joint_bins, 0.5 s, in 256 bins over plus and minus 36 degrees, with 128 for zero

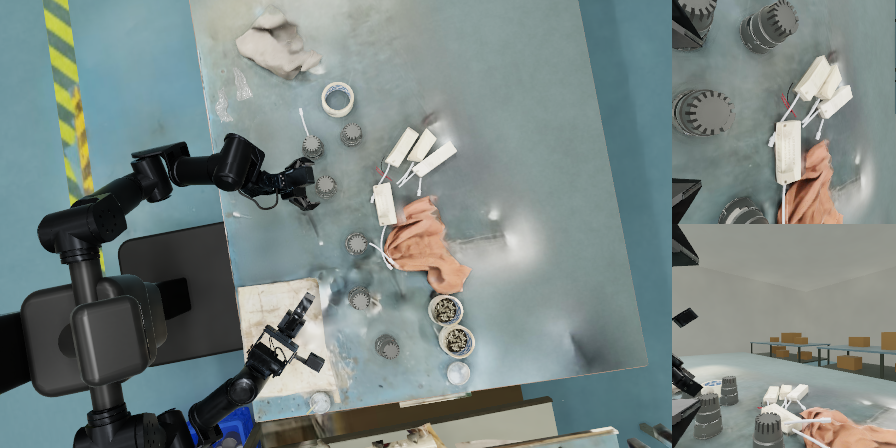R joints 5 -20 16 -120 -115 19 -19, 452 -22 247, 71 71 0, 0 0 -100, 107. L joints -11 25 0 -115 55 76 32, 516 266 109, 70 -4 -71, -5 -100 0, 107. Camera 536 85 1464, 1 4 -100, 98 -20 0

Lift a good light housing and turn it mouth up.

128 128 128 128 128 128 128 255 123 133 104 158 104 94 106 188
